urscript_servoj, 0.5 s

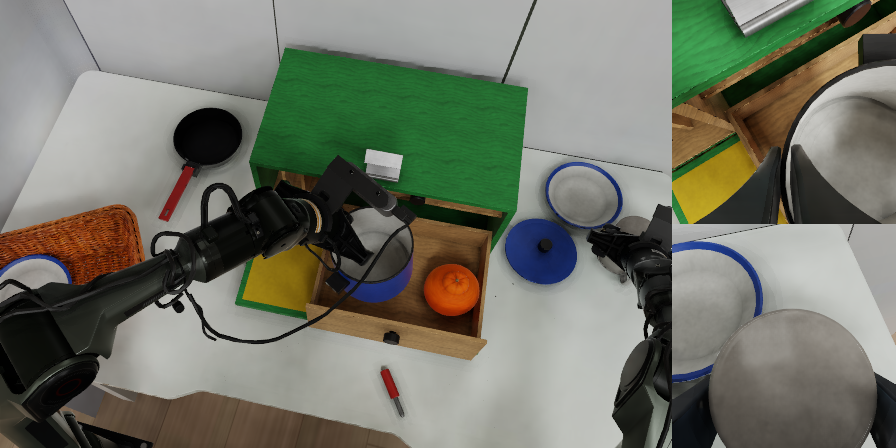R joints -17 122 -74 55 3 -57, 506 -465 56, 65 -18 -74, -26 -96 0, 80. L joints -39 103 -82 9 39 -13, 382 16 202, 47 -30 -83, -53 -85 1, 5. Camera 12 -48 990, 42 8 -91, 20 -98 0
servoj([-0.3016, 2.1337, -1.2856, 0.9522, 0.0591, -0.9952]) # right
rq_move(52) # right
servoj([-0.6734, 1.7906, -1.4280, 0.1656, 0.6838, -0.2185]) # left
rq_move(242) # left

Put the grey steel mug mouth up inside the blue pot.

rq_move(89) # right
servoj([-0.6820, 1.7981, -1.4244, 0.1897, 0.6549, -0.2355]) # left
rq_move(255) # left
